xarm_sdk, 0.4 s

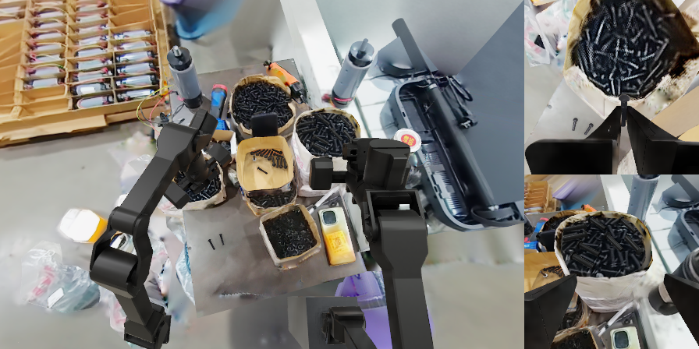R 347 -229 292, 77 0 -63, 0 -100 -1, 85. L 353 114 120, -2 1 -100, 74 -67 -2, 4. Camera 76 -38 858, 39 -1 -92, -1 -100 0
right.set_servo_cartesian([346.6, -228.8, 291.8, -179.4, -50.6, -0.5])
right.set_gripper_position(842)
left.set_servo_cartesian([353.3, 114.0, 120.3, -178.9, 0.5, 47.6])
left.set_gripper_position(37)

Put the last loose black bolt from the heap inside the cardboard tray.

right.set_servo_cartesian([346.6, -228.8, 291.9, -179.4, -50.7, -0.5])
left.set_servo_cartesian([369.8, 35.4, 176.3, -188.1, -0.7, 56.7])
left.set_gripper_position(0)
